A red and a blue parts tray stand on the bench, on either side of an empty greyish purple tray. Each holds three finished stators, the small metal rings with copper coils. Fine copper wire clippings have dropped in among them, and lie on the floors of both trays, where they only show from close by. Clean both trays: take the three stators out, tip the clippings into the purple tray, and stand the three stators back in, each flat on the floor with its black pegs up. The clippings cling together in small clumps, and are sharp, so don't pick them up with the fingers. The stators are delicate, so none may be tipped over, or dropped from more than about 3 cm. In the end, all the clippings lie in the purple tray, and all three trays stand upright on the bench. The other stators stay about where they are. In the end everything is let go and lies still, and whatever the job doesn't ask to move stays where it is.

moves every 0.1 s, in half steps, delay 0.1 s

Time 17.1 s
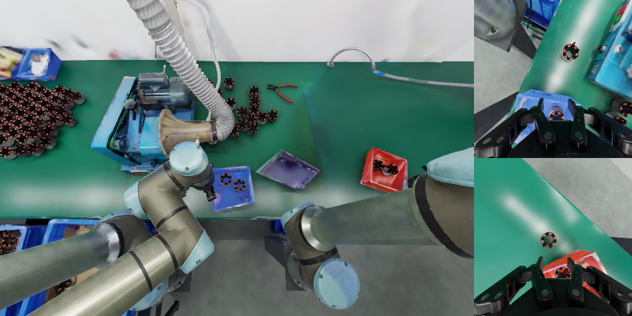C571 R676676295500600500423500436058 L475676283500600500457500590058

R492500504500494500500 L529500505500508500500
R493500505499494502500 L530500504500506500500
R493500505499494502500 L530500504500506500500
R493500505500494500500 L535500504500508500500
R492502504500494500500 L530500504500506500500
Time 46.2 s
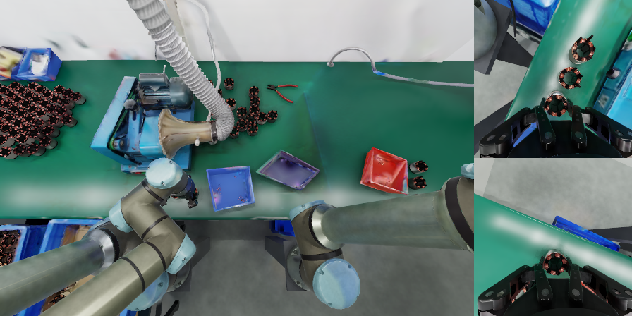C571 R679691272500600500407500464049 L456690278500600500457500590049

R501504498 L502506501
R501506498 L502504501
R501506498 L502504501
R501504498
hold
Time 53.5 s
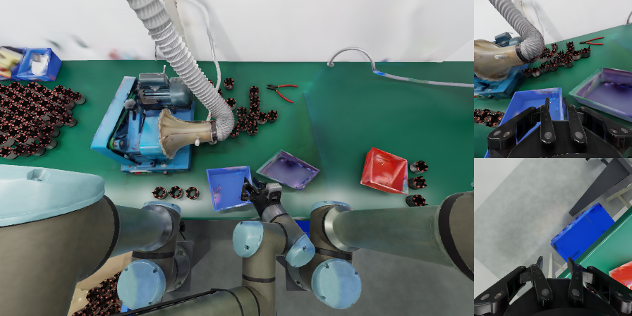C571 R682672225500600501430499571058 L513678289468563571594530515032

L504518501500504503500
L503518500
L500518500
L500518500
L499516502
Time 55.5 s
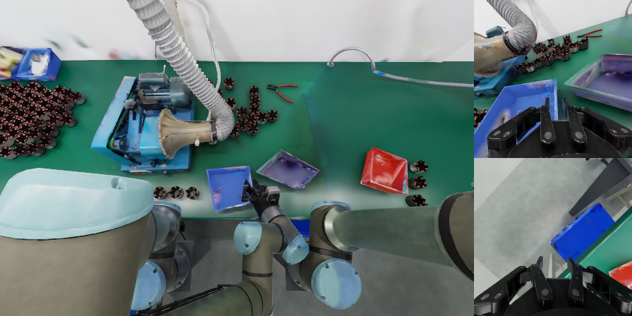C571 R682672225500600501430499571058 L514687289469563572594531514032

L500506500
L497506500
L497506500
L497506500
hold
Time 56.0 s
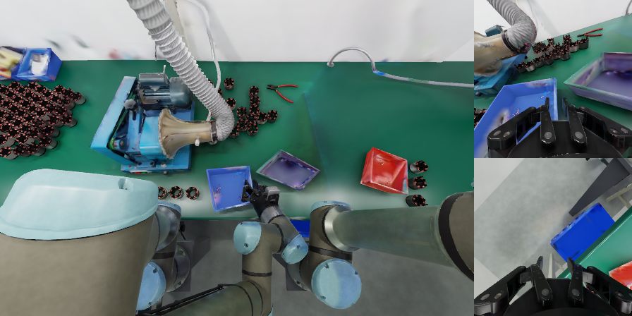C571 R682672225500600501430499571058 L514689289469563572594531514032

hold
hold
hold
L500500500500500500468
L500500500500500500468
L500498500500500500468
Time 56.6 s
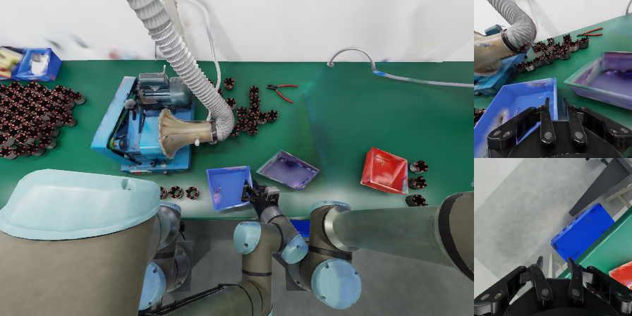C571 R682672225500600501430499571058 L514689289469563572594531514017

L500498500500500500483
L500472500500500500493
L500444500500500500493
L503402500498492493493
L503380500497486488493
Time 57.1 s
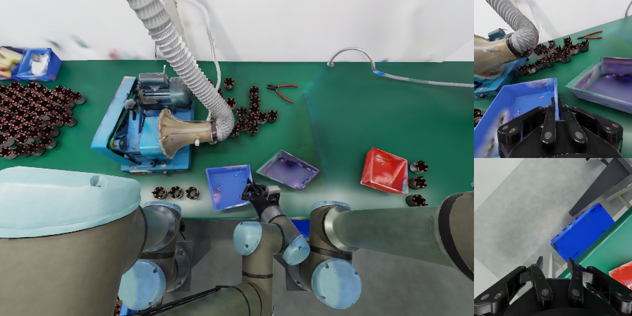C571 R682672225500600501430499571058 L514683289469563571594531514007

L503364500496476479493
L501366498495472473493
L522386530494466469493
L543406562494466469493
L560422591492464471493
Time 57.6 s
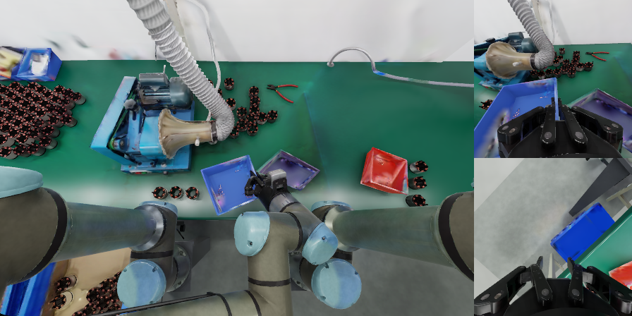C571 R682672225500600501430499571058 L517653294467572561593513535007

L563426591492466471493
L564430594492466471493
L565432592494466469493
L540456559495478481493
L519480525497490490493
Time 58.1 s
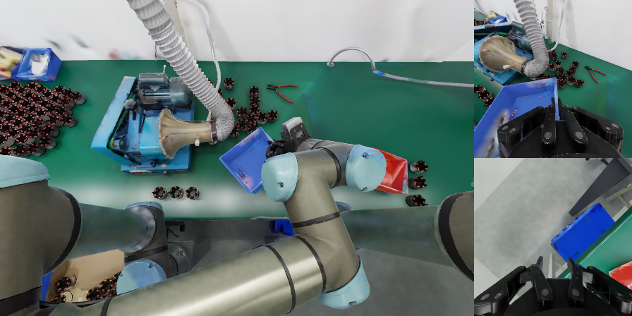C571 R682672225500600501430499571058 L531637314470582548582496558007

hold
hold
hold
hold
hold
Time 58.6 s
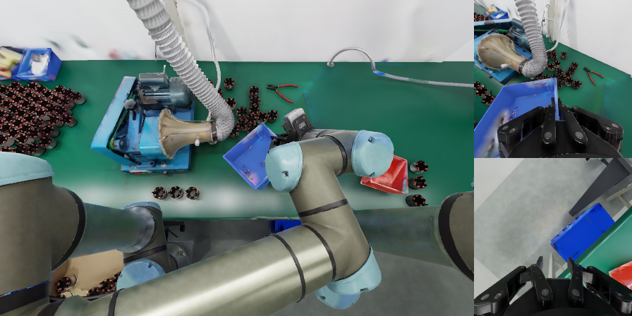C571 R682672225500600501430499571058 L531638314470582548582496558007

hold
hold
hold
hold
hold
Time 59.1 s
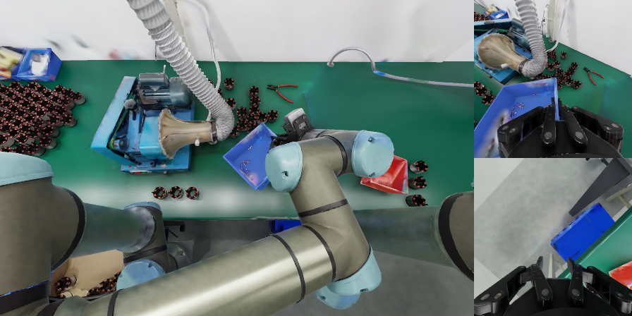C571 R682672225500600501430499571058 L531637314470582548582496558007

hold
hold
hold
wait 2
L507502501501498496493
L528508507499490482493
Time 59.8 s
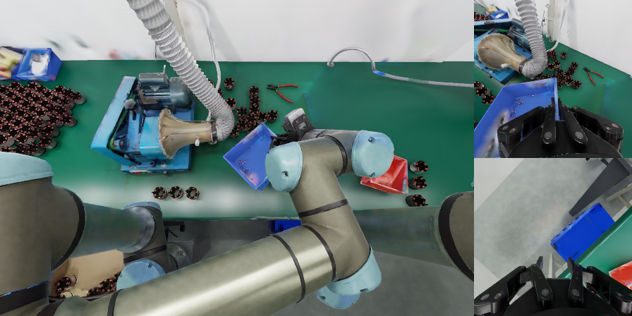C571 R682672225500600501430500571058 L531637314470582548582495558007

L557514515500478462493
L585514524496468443493
L604508529496462431493
L612496535494462427493
L610486538493464428493
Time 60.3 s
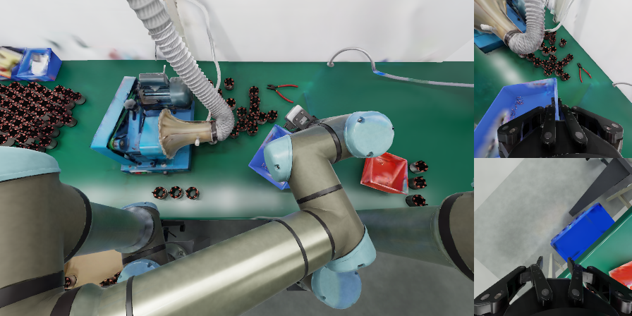C571 R682672225500600501430500571058 L547639318494590543561469573007

L597476539492470435493
L576474532493476448493
L548480520496486466493
L523492510498494486493
L505498504
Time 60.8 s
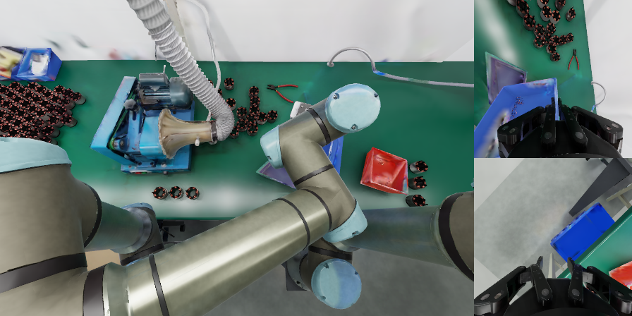C571 R682672225500600501430500571058 L565635325524588540529454584007

hold
hold
hold
hold
hold
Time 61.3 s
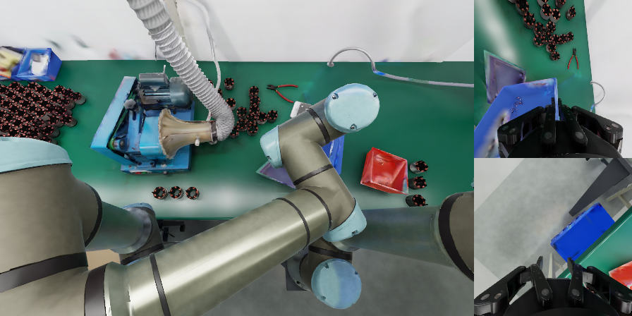C571 R682672225500600501430500571058 L565635325524588540529454584007

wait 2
L502500501505500484493
L503500500510500467493
L491500495511500460493
L478500493509500466493
L472500493507500472493
L473502492507500472493
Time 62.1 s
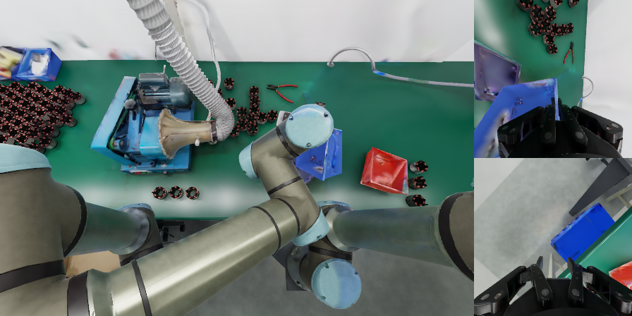C571 R682672225500600501430500571058 L563635325544577547516442580007

L473504492508500471493
L470508489508500471493
L479504494505500481493
L482506494504500482493
L479506494505500481493
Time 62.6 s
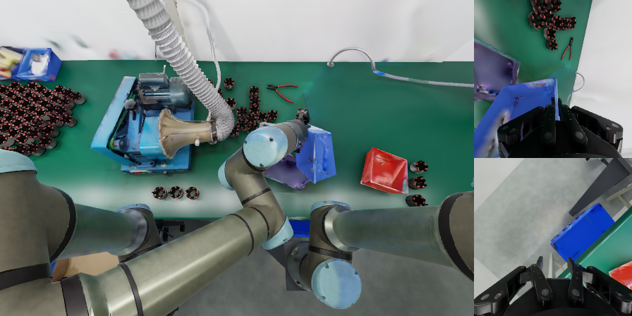C571 R682672225500600501430500571058 L558636323557565550505436577007

L472514490507500472493
L479510494505500481493
L479508494504500482493
L475504493505500484493
L467506490505500478493
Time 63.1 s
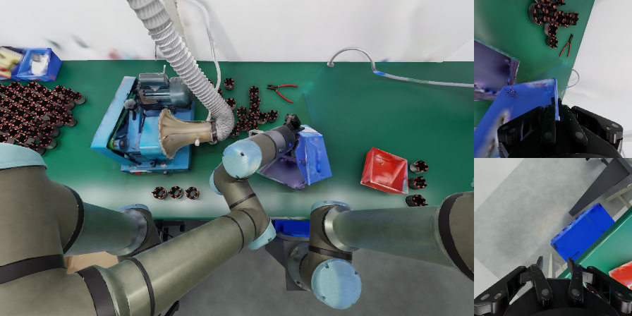C571 R682672225500600501430500571058 L552638322567552553494433574007

L470504489506500479493
L481502492503500487493
L482504494504500488493
L481504495503500487493
L477508494504500482493
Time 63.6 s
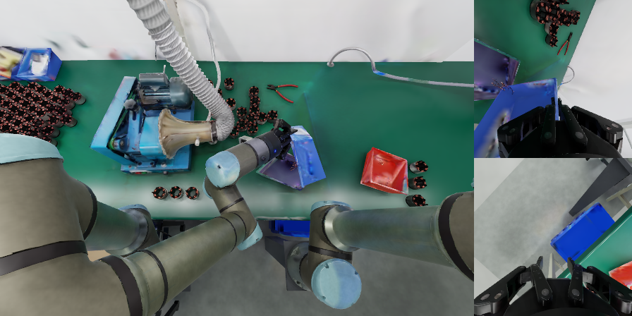C571 R682672225500600501430500571058 L547638320573541555485431571007

L479506494504500485493
L482506494503500487493
L485504493503500490493
L488504496502500491493
L488504496501500493493
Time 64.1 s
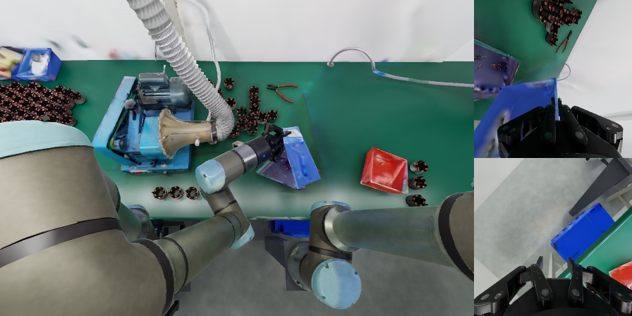C571 R682672225500600501430500571058 L544639319576533556479432570007

L488504496501500493493
L488506496501500493493
L491506495503500492493
L492504497502500494493
L492504497502502494493
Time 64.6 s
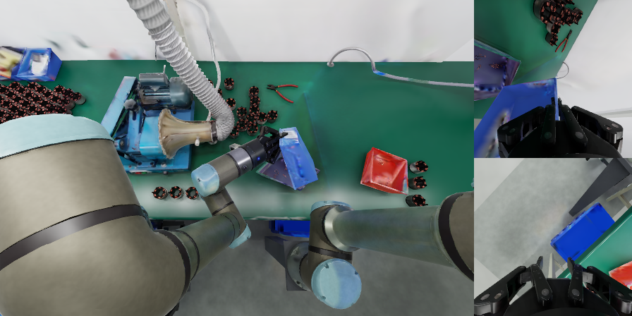C571 R682672225500600501430500571058 L541640319578527556474432568007

L492502497
L492504497501500496493
L492502497501500496493
L494502498
L494502498501500496493
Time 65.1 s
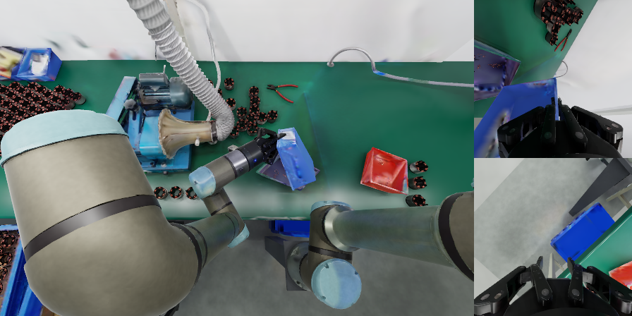C571 R682672225500600501430500571058 L540641318579524556472432568007

L495502496
L494504498501500496493
L495502496
L494502498501500496493
L495502496
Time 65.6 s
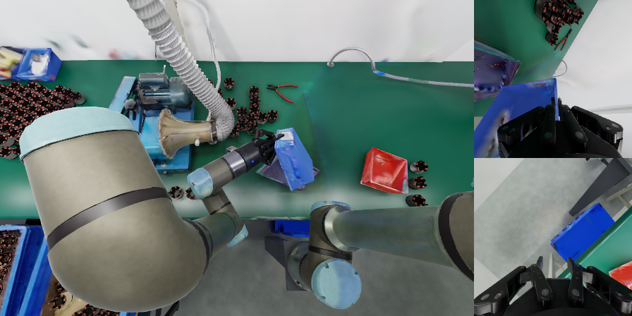C571 R682672225500600501430500571058 L539641318580522556471432567007

L494502498501500496493
L495502496501502496493
L495502496
hold
hold
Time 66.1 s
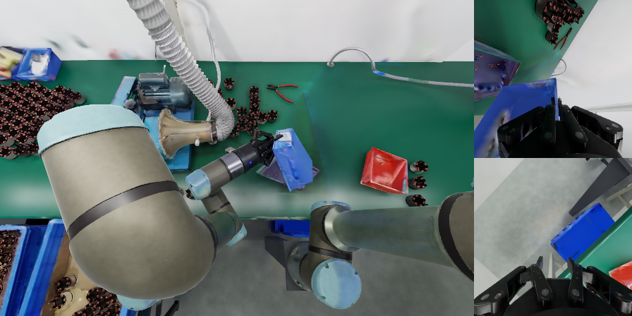C571 R682672225500600501430500571058 L538642318581519556469432567007

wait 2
L482480491503504515493
L464462481506506531493
L447450476511510541493
L449460475511510541493
L449466477511512544493
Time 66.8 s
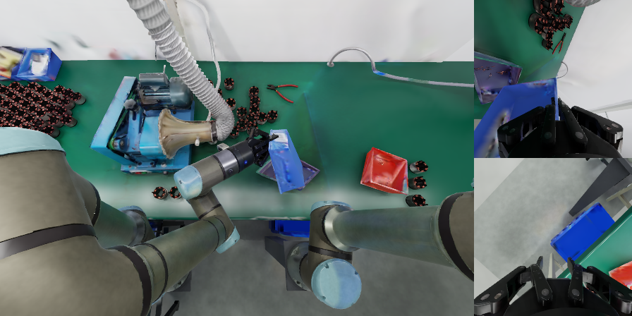C571 R682672225500600501430500571058 L532636315578532554485426565007

L449466475511510544493
L447464476511510544493
L449464475511510541493
L450464476511512541493
L450464476511512541493
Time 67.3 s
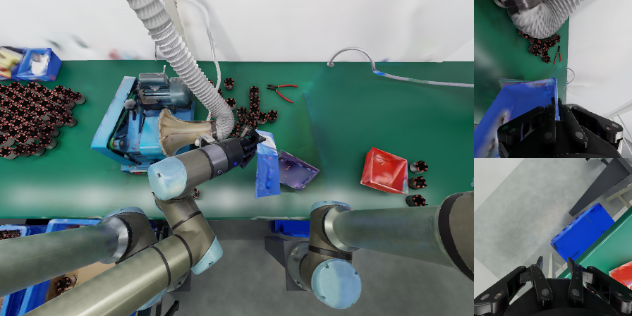C571 R682672225500600501430500571058 L519628308566555551521421558007

L449462477512512543493
L447462476512510543493
L447464476511510544493
L449464475509510543493
L449462477509512543493
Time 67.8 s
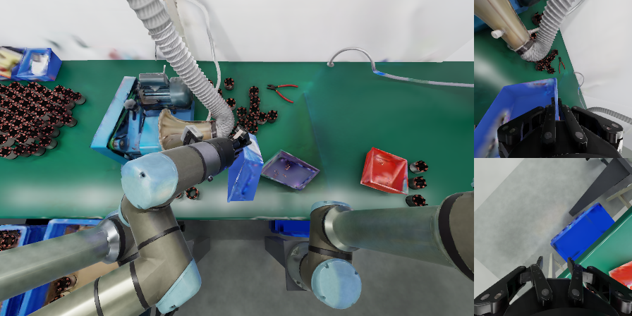C571 R682672225500600501430500571058 L508621303550570551549428550007

L449462477511512541493
L467474487507508526493
L486488492504502511493
L500500500
hold
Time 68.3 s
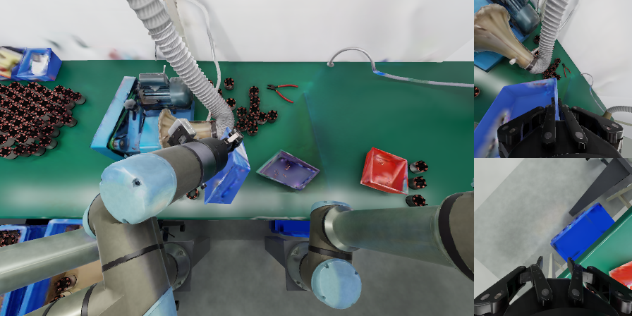C571 R682672225500600501430500571058 L500616300537577552566438543007

hold
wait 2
L506512499499502504493
L518544499498502516493
L535590497497504533493
L547634492497506552493
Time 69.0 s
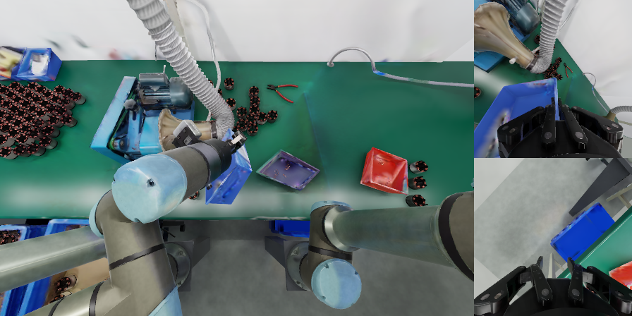C571 R682672225500600501430500571058 L502621300533579551570443543007

L551662484499512566493
L547674476504516575493
L536674470512520578493
L526664467519522579493
L515644468522526576493
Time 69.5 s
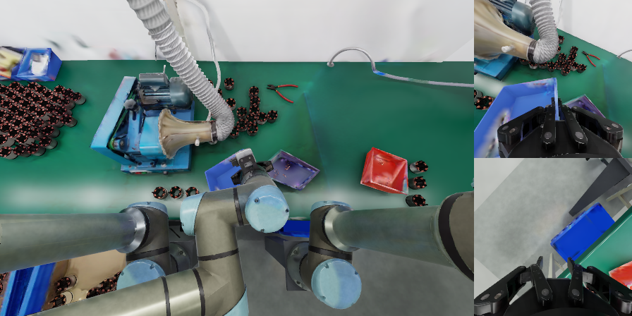C571 R682672225500600501430500571058 L512657295494584553594487533007

L508618471524528570493
L504592475522528559493
L502566481519522543493
L500540490512514527493
L500516497506506512493
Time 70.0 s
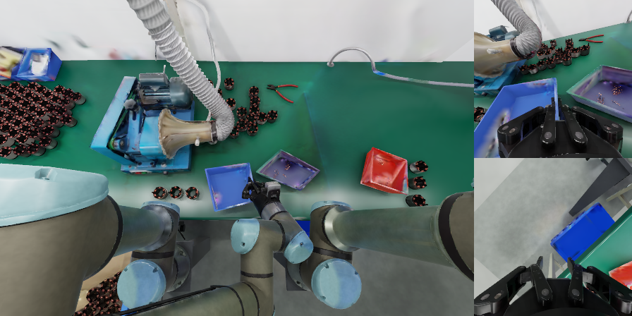C571 R682672225500600501430500571058 L514681289469564570594529515007

hold
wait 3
L501506498
L501510498
L501514498
L500512500
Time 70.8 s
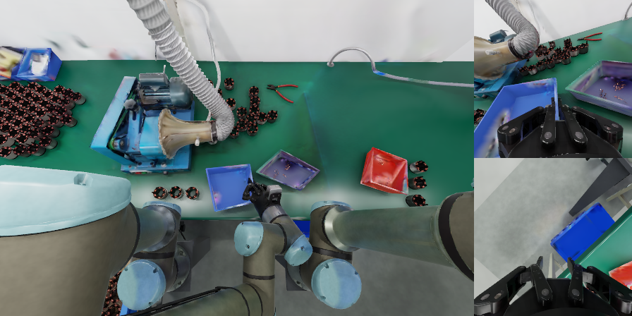C571 R682672225500600501430500571058 L514682289469563571594531514007

L500512500
L500510500
L497510500
L497508500
L499508502
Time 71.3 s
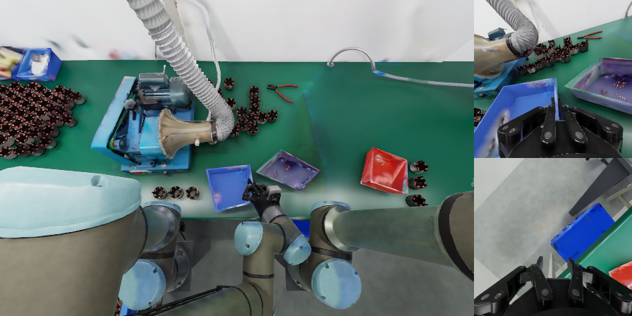C571 R682672225500600501430500571058 L514685289469563571594531514007

L500508500
L500508500
L498506499
L500506500
L500506500
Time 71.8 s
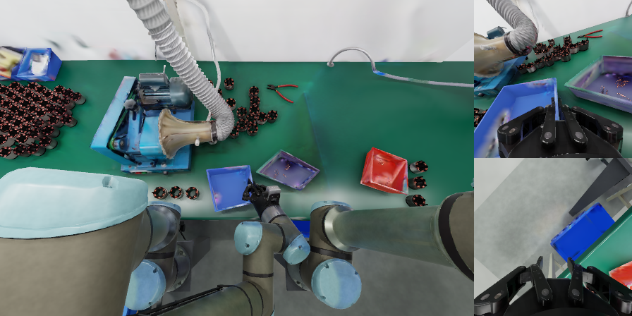C571 R682672225500600501430500571058 L514686289469563571594531514007

L500506500
L500506500
L498506499
L498506499
L497506500
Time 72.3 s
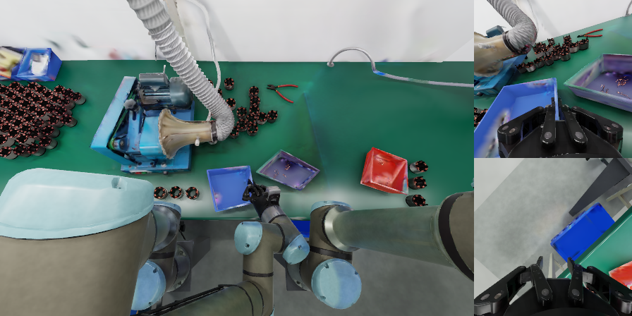C571 R682672225500600501430500571058 L514687289469563571594531514007

L500506500
L500504500
hold
hold
hold
L500500500500500500540
